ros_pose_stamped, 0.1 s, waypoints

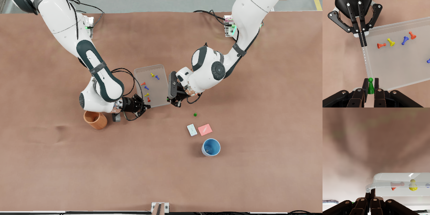R 488 -58 30, -16 73 -67, -98 -21 0, 4. L 466 59 84, -4 -50 -87, -100 4 2, 14. Camera 866 32 1037, -35 -2 -94, 0 100 -2
right_pose: {position: {x: 0.4882, y: -0.0579, z: 0.0305}, orientation: {x: -0.710, y: 0.573, z: 0.319, w: 0.256}}
right_gripper: {position: 0.0041}
left_pose: {position: {x: 0.4658, y: 0.0586, z: 0.0840}, orientation: {x: 0.670, y: -0.695, z: 0.171, w: 0.195}}
left_gripper: {position: 0.0142}

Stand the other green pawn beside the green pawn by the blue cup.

right_pose: {position: {x: 0.4876, y: -0.0571, z: 0.0304}, orientation: {x: -0.709, y: 0.575, z: 0.317, w: 0.256}}
right_gripper: {position: 0.0000}
left_pose: {position: {x: 0.4898, y: 0.1389, z: 0.0822}, orientation: {x: 0.507, y: -0.744, z: 0.245, w: 0.361}}
left_gripper: {position: 0.0000}
